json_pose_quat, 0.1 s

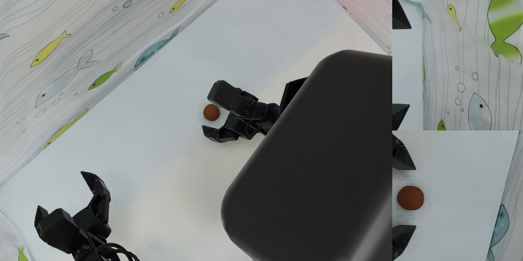R 253 -122 32, 51 12 -85, 23 -97 0, 82. L 373 229 176, 80 -14 -58, -16 -99 1, 103. Camera 147 65 1111, 10 -11 -99, -75 -66 0
{"right": {"position": [0.253, -0.122, 0.032], "rotation": [0.033, -0.955, -0.111, -0.273], "gripper": 0.082}, "left": {"position": [0.373, 0.229, 0.176], "rotation": [0.041, 0.886, -0.071, 0.455], "gripper": 0.103}}

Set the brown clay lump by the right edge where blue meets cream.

{"right": {"position": [0.257, -0.121, 0.026], "rotation": [0.034, -0.954, -0.116, -0.273], "gripper": 0.069}}
